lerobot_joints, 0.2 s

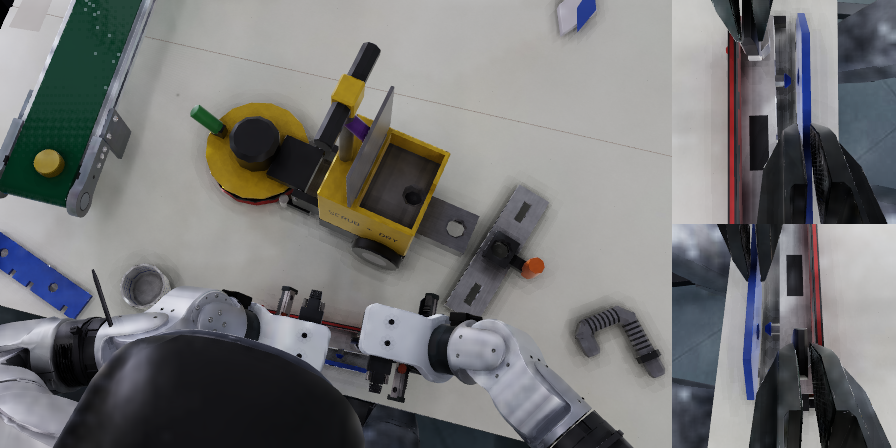R joints -22 -61 48 -26 19 21 40, 159 -52 53, -1 70 -71, 100 3 1, 7. L joints -20 41 -53 -45 3 64 -42, 128 7 45, 1 -57 -82, -100 -1 0, 4. Camera 83 -36 761, 27 7 -96, 24 -97 0
{"right_j1.pos": -21.8, "right_j2.pos": -61.0, "right_j3.pos": 47.6, "right_j4.pos": -25.8, "right_j5.pos": 18.8, "right_j6.pos": 20.8, "right_j7.pos": 39.9, "right_grip.pos": 8, "left_j1.pos": -20.5, "left_j2.pos": 41.3, "left_j3.pos": -52.9, "left_j4.pos": -45.0, "left_j5.pos": 2.7, "left_j6.pos": 63.8, "left_j7.pos": -42.2, "left_grip.pos": 5}

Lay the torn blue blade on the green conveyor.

{"right_j1.pos": -21.9, "right_j2.pos": -61.1, "right_j3.pos": 47.8, "right_j4.pos": -25.9, "right_j5.pos": 18.7, "right_j6.pos": 22.2, "right_j7.pos": 39.6, "right_grip.pos": 0, "left_j1.pos": -19.5, "left_j2.pos": 41.4, "left_j3.pos": -53.5, "left_j4.pos": -45.9, "left_j5.pos": 3.1, "left_j6.pos": 63.8, "left_j7.pos": -41.4, "left_grip.pos": 0}
